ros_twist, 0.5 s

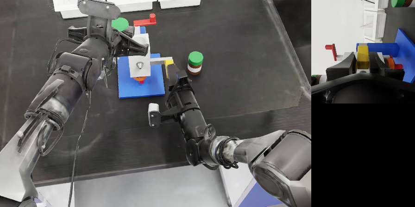R 528 -61 126, 98 17 -1, -1 0 -100, 19. L 559 57 262, 82 -37 -44, 41 91 1, 39. Camera 13 50 819, 52 -7 -85, -14 -99 0

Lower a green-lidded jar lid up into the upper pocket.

right_twist: {linear: {x: 0.000, y: 0.000, z: 0.000}, angular: {x: 0.00, y: 0.00, z: 0.00}}
right_gripper: {position: 0.017}
left_twist: {linear: {x: 0.049, y: -0.046, z: -0.027}, angular: {x: -0.01, y: 0.00, z: -0.05}}
left_gripper: {position: 0.000}
